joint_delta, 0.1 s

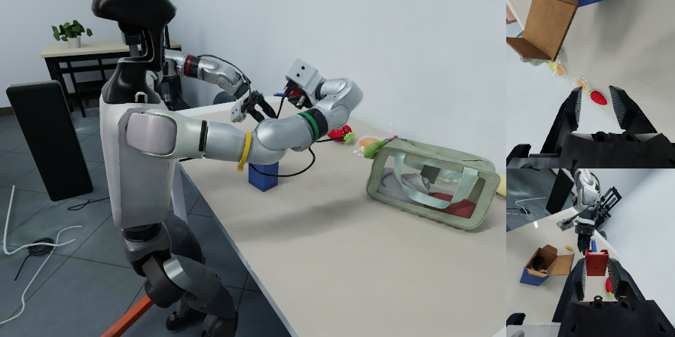R joints -83 -37 30 54 37 -31 92, 358 -25 268, -5 97 -25, 72 21 66, 29. L joints -91 78 -85 -7 15 -14 -28, 369 113 151, 57 -40 -72, -25 75 -62, 39. Camera -60 -638 483, 38 77 -50, 90 -45 0

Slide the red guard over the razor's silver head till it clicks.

R436449698512614390502471 L498488482540509453475501
